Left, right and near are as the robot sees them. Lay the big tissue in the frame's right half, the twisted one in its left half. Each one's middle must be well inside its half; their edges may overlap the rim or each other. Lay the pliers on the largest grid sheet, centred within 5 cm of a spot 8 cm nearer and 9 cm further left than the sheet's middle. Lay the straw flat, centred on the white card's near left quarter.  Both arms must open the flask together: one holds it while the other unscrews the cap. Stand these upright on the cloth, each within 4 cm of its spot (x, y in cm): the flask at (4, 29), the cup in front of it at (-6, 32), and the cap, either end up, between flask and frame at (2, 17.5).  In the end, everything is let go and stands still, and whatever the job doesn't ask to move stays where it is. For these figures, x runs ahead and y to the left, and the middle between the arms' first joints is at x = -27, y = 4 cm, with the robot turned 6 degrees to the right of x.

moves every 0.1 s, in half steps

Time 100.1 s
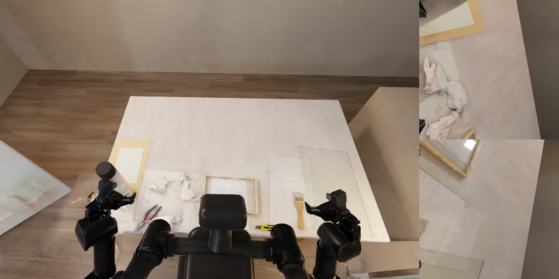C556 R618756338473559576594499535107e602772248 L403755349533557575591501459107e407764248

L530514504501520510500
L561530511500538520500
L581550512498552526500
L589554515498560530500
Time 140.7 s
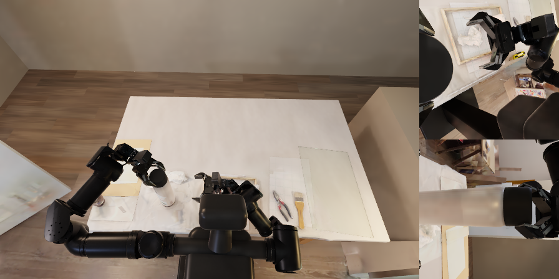C556 R471767353402517504505501600107e578785292 L443741353564571470459499409077e377712290

R486496505
hold
hold
hold
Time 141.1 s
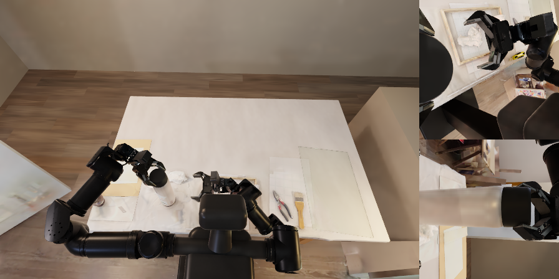C556 R470767354402517504504500600107e577784294 L443741353564571471459500409077e377712290

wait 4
R472504502
R444510504
R416512499
R404514500e453492540
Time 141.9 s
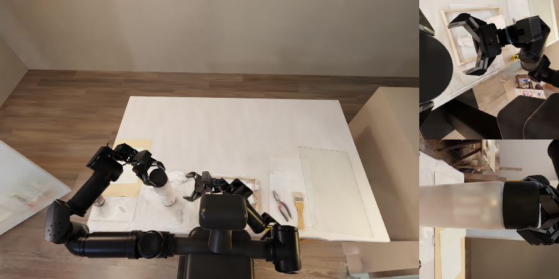C556 R458769354402517504505500600107e570784297 L443741353564571471459500409077e377712290

R402514500e454486547
R409516503
R424512500
R438508499
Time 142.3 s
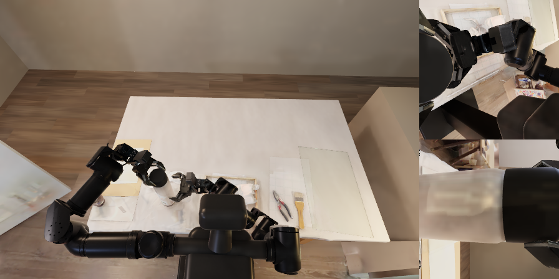C556 R441772355402517504504500600107e561782304 L443741353564571471459500409077e377712290

R448508502e481482537
R450506502e496474554
R474508504
R494504504
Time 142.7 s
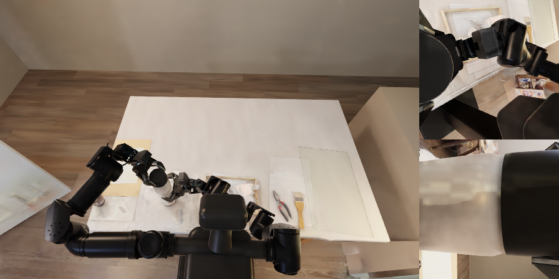C556 R433773355401517504504500600107e559779310 L443741353564571471459500409077e377712290

R500502502
hold
hold
R500502500500500498460
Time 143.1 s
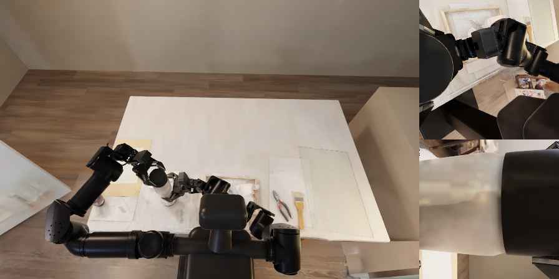C556 R433773355402517504504500600104e559779311 L443741353564571471459500409077e377712290

R500500500500500498460
R500500500500500500461
R500500500500502500478
R500500500500502500477
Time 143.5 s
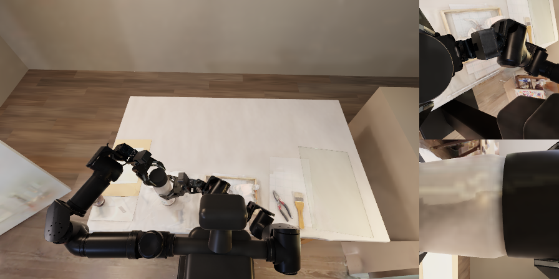C556 R433773355402518504504500600084e559779311 L443741354564571471459500409077e377712290

R500500500500500500477
hold
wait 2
Re511492515
Re511492515
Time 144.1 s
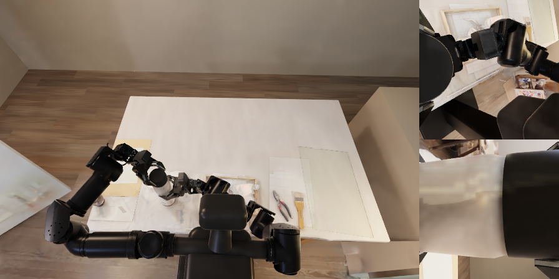C556 R433773355402517504504501600084e560778311 L443741354564571471459500409077e377712290

hold
hold
hold
L500502502498482500490
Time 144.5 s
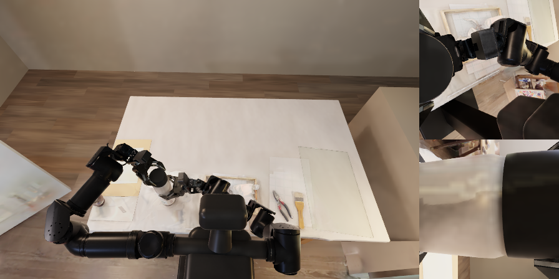C556 R433773355402518504504500600084e560778312 L444741354565571473462500408077e377712288

L502502504498462500490
L502500504500452500490
L500500504500448500490
L500500506500444502490
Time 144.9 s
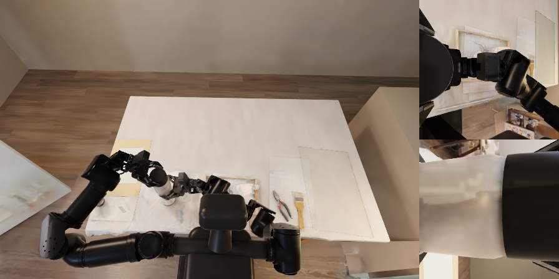C556 R433773355402518504504500600084e560778312 L444741355571570493491499400077e377713280

L500500506500442502490
L498500506502440502490
L496500506502438502490
L494498506502436502490
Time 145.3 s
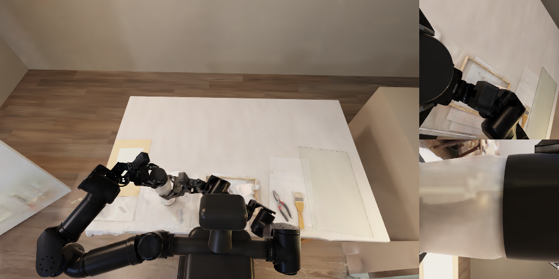C556 R433773355402518504504500600084e560778312 L444741357565570529543498410077e377715270

L493498508502434504490
L491498507502436504490
L491498507500436502490
L489500507500434502490
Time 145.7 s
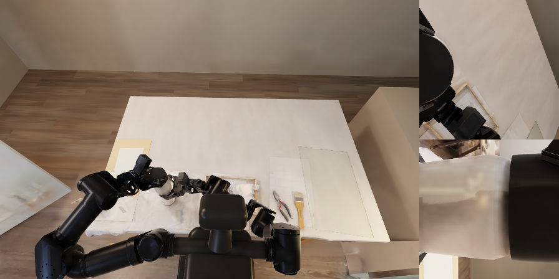C556 R433773355402518504504500600084e560778312 L443741359546570554577499436077e378715268

L488504505498430502490
L486504505498430502490
L486506503496430502490
L486508501496440502490
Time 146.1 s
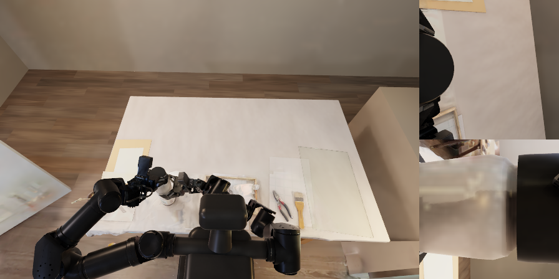C556 R433773355402518504504500600084e560778312 L441740359518571568597499476077e378711266

L488510501498452502490
L492492501500474502490
L496478502500494502490
L498468504
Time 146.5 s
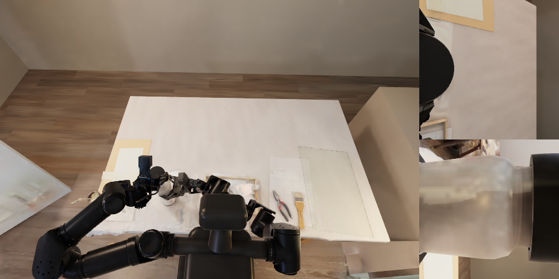C556 R433773355402518504504500600084e560778312 L440737359506571570600499493077e378710268

L498464504
L498464504
L498466504
L498480504
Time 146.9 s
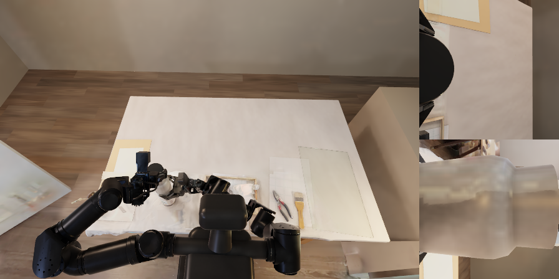C556 R433773355402518504504500600084e560778312 L440730359506571570600499493077e377709271

L498496504
hold
L498504500
L498504500
L498504500
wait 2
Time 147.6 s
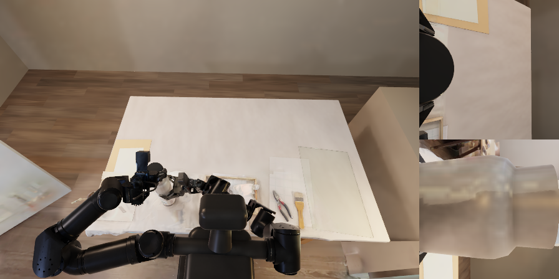C556 R433773355402518504504500600084e560778312 L440729360506571570600499493077e377709272

hold
R500498500500500500524
R500498500500500500524
R502502502500502500520
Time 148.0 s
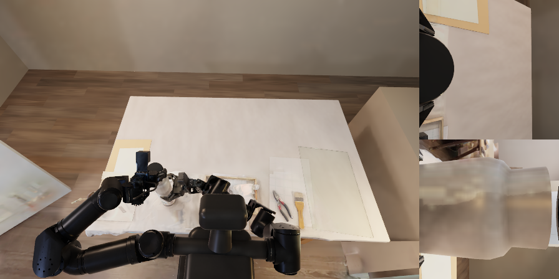C556 R433772355402517503504500600104e560778313 L440730360506571570600499493077e377709272

R502506504500502498507e511494513
R502504502e509492515
R502504504
R500504500
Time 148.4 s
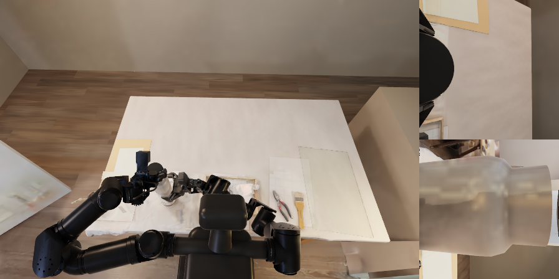C556 R433773355402518504504499600107e561777314 L440730360506571570600499493077e377709272

hold
hold
hold
R532496501
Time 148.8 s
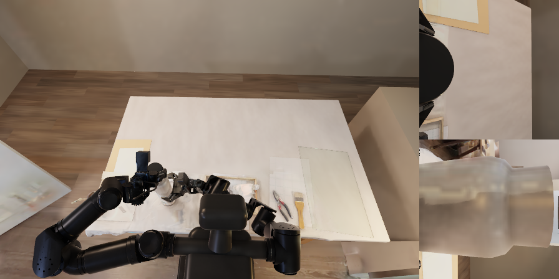C556 R434773355402518504504500600107e563777314 L440730360506571570600499492077e377709272

R564490499
R602484500
R625480496
R637484499500506498500e617494465 L530500496500514500490
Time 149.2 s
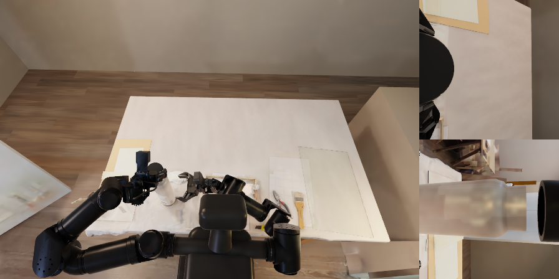C556 R455769354402518504504500600107e580777310 L441730359507571570600499491077e377709273

R639488497498512496500 L559502493500528500490
R639496495498516494500 L591502485500544500490
R639498495498520494500 L612500483502554500490
R639502495497522492500 L622502482502558500490
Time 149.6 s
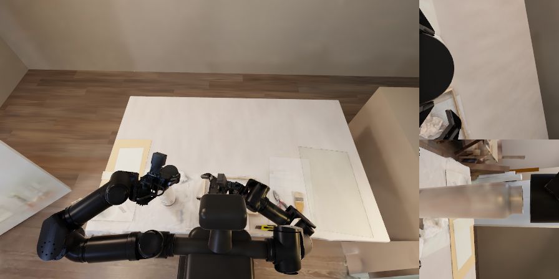C556 R483767353403521515516501599107e602773298 L460731356529571564591499459077e377708285

R637502493497520492500e590470405 L622508480502558500490
R637502493497520492500e582460396 L594546481500544500490
R637504491495522492500 L566584481500532500490
R639504491495522490500 L532614478496516500490
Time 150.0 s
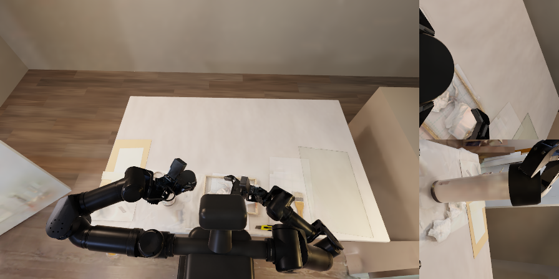C556 R510766352408526529530502595107e620764279 L477742354546570555576501434077e378708296

R639506491497522490500 L508624479494504500490
R639508491497522490500e551410384 L498630480494500500490
R638512485493520489500e520432375 L498632478494500500490
R638508485493522491500 L498632476492496499490
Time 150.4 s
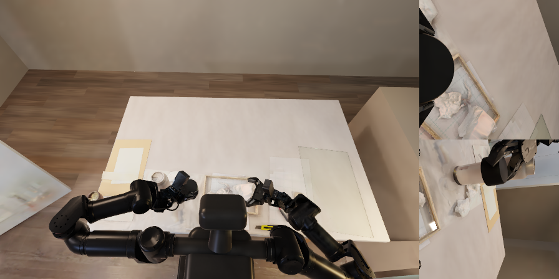C556 R538765351415532541543501590107e629748257 L477766353546569556575503434077e378713292

R639506489492522493500 L498634476490494499490
R639506491494524494500 L496634478490492497490
R641504495497526492500 L493634481492488497490
R639500493497524492500 L493636483492488499490
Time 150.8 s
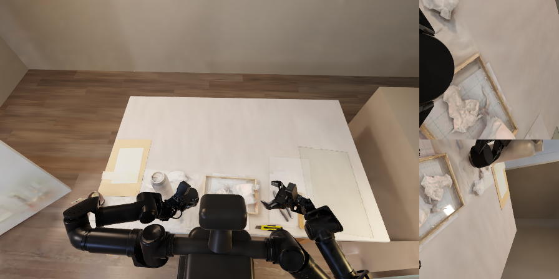C556 R566766349423538552556501583107e622744238 L476792352543569558579501439077e379721295

R641498495497522492500 L493634483492490499490
R619498497496520494500e472504468 L493610485494492502490
R594498497498516494500e477510480 L495588488494494502490
R548496500500508498500 L500558494
